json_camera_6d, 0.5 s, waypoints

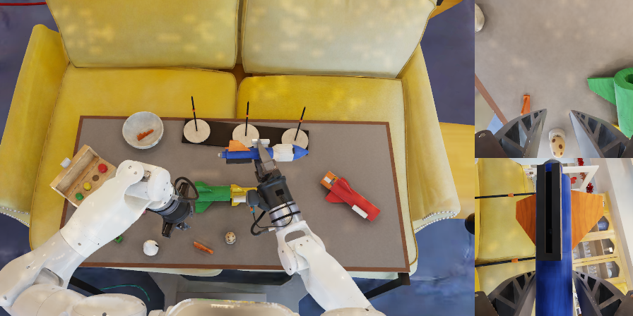R 59 -21 1160, -36 -90 24, 15 -31 -94, 30. L -133 171 1208, 23 43 87, 31 -88 35, 23. Camera 1459, 2 -41 -91
{"right": {"position": [0.059, -0.021, 1.160], "rotation": [-0.921, 0.300, -0.249, 0.151, -0.313, -0.938], "gripper": 0.030}, "left": {"position": [-0.133, 0.171, 1.208], "rotation": [-0.921, -0.191, 0.341, 0.312, -0.884, 0.347], "gripper": 0.023}}

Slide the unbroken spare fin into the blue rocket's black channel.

{"right": {"position": [0.059, -0.021, 1.160], "rotation": [-0.920, 0.301, -0.250, 0.152, -0.314, -0.937], "gripper": 0.000}, "left": {"position": [-0.119, 0.228, 1.206], "rotation": [-0.899, -0.242, 0.365, 0.383, -0.838, 0.388], "gripper": 0.024}}
